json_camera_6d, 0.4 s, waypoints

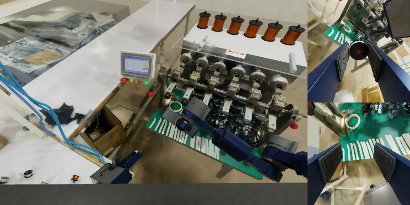R 116 90 748, 8 7 99, 81 58 -10, 52. L -80 229 632, 62 -38 69, 68 -17 -71, 30. Base. Camera 849, -2 -65 -76
{"right": {"position": [0.116, 0.090, 0.748], "rotation": [0.585, -0.811, 0.011, 0.807, 0.581, -0.104], "gripper": 0.052}, "left": {"position": [-0.080, 0.229, 0.632], "rotation": [-0.384, -0.910, -0.157, 0.684, -0.167, -0.710], "gripper": 0.030}, "base": [0.000, 0.000, 0.000]}

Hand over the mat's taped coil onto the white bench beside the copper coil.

{"right": {"position": [0.073, 0.015, 0.777], "rotation": [0.255, -0.924, -0.286, 0.942, 0.305, -0.143], "gripper": 0.052}, "left": {"position": [-0.194, 0.252, 0.620], "rotation": [-0.206, -0.909, -0.363, 0.897, -0.027, -0.441], "gripper": 0.017}, "base": [0.000, 0.000, 0.001]}
